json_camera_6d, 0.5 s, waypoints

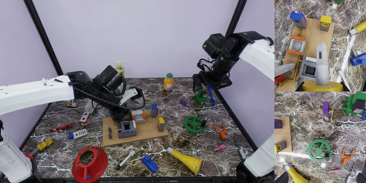R 300 -11 623, -3 56 83, 99 -10 10, 96. L -40 96 598, 53 50 69, 39 57 -72, 50. Camera 653, -1 -76 -65
{"right": {"position": [0.300, -0.011, 0.623], "rotation": [-0.139, -0.825, 0.547, 0.990, -0.098, 0.104], "gripper": 0.096}, "left": {"position": [-0.040, 0.096, 0.598], "rotation": [0.754, -0.649, -0.105, 0.394, 0.574, -0.717], "gripper": 0.050}}

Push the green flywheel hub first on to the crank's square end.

{"right": {"position": [0.300, -0.011, 0.623], "rotation": [-0.139, -0.825, 0.548, 0.990, -0.098, 0.104], "gripper": 0.096}, "left": {"position": [0.006, 0.122, 0.653], "rotation": [0.737, -0.559, -0.380, 0.256, 0.751, -0.609], "gripper": 0.038}}
